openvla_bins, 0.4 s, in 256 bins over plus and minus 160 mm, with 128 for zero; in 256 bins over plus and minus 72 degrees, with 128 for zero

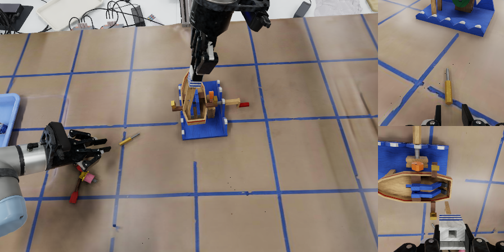R 17 -124 505, -17 58 80, 15 81 -56, 31. L -265 61 695, 66 -10 74, 53 76 -37, 29. Camera 698, -5 -41 -91

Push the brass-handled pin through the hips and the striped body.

124 112 130 137 105 81 2 127 127 128 128 128 128 83
